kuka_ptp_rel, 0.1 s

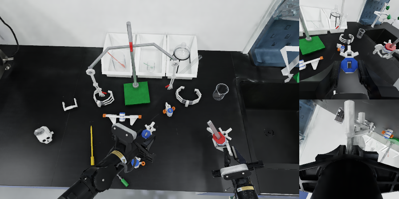R joints -9 81 -17 -17 -46 -16, 345 -293 142, 97 9 -23, -19 88 -44, 8. L joints -37 92 -60 -51 2 33, 371 8 203, 70 -55 -46, -49 -83 26, 31. Camera 170 -13 839, 47 2 -88, 4 -100 0

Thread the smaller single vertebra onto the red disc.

R: PTP_REL {A1 -0.79, A2 0.04, A3 -0.14, A4 -1.45, A5 -0.13, A6 0.69}
R: GRIP(0.0)
L: PTP_REL {A1 -0.36, A2 0.27, A3 -2.62, A4 4.59, A5 2.01, A6 -4.34}
L: GRIP(0.0)
